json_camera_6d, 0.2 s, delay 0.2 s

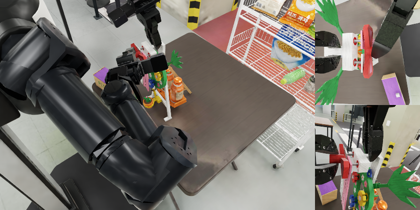R -85 -182 908, 4 -42 91, 28 88 39, 21. L -6 -226 934, 18 53 83, -51 -67 54, 16. Camera 820, 0 -63 -78
{"right": {"position": [-0.085, -0.182, 0.908], "rotation": [0.959, -0.237, -0.153, 0.279, 0.876, 0.393], "gripper": 0.021}, "left": {"position": [-0.006, -0.226, 0.934], "rotation": [-0.841, 0.522, -0.146, -0.509, -0.669, 0.541], "gripper": 0.016}}

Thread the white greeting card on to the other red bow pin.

{"right": {"position": [-0.077, -0.187, 0.911], "rotation": [0.959, -0.235, -0.156, 0.279, 0.876, 0.395], "gripper": 0.000}, "left": {"position": [-0.006, -0.226, 0.934], "rotation": [-0.840, 0.522, -0.146, -0.509, -0.669, 0.541], "gripper": 0.000}}
